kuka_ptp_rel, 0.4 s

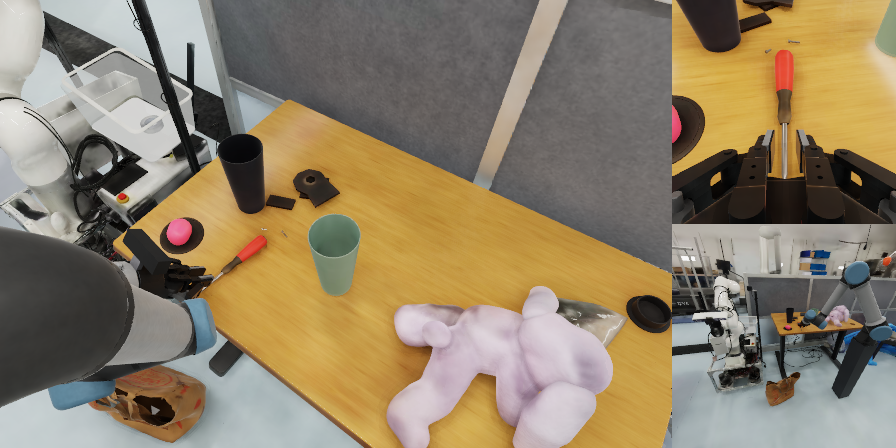R joints -126 -53 121 -183 -129 54, 356 445 46, 70 -12 -71, -16 -99 0, 20. Camera 164 -8 760, 49 35 -80, 57 -82 -1

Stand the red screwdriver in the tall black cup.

PTP_REL {A1 -0.04, A2 0.59, A3 -0.09, A4 -0.53, A5 0.02, A6 -0.05}
GRIP(20.3)
